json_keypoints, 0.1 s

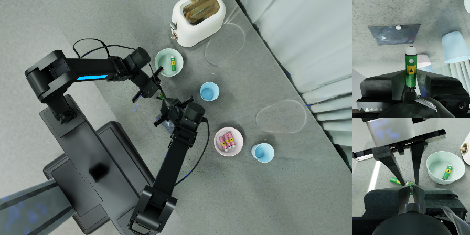R 343 76 153, 1 78 -63, 100 -1 0, 4. L 342 99 123, 25 -78 -57, 97 21 14, 18. Camera 304 -56 1131, 4 5 -100, 82 -58 0
{"right": {"points": [342.0, -17.3, 228.8, 330.6, 76.0, 153.3, 354.8, 75.9, 153.3]}, "left": {"points": [311.4, 193.3, 191.4, 360.0, 103.2, 126.0, 323.5, 95.2, 120.8]}}

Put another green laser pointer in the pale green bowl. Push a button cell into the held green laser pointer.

{"right": {"points": [341.0, -16.9, 226.8, 329.9, 76.0, 150.8, 353.1, 75.8, 150.7]}, "left": {"points": [311.2, 192.5, 192.5, 350.6, 99.6, 126.8, 331.2, 95.5, 124.0]}}
